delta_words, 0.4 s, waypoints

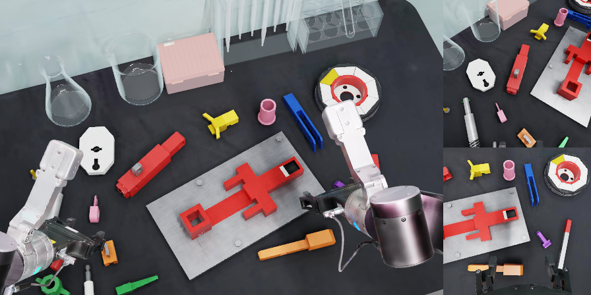R 171 933 376, -15 84 52, 95 -2 30, 69. L -216 964 321, 26 84 47, 90 -3 -43, 45. Camera 1089, 0 90 44, 100 0 0

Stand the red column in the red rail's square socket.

R right 0 L right 54 down 80 away 129 tipaway 12 cw 17 tipright 5 close 1
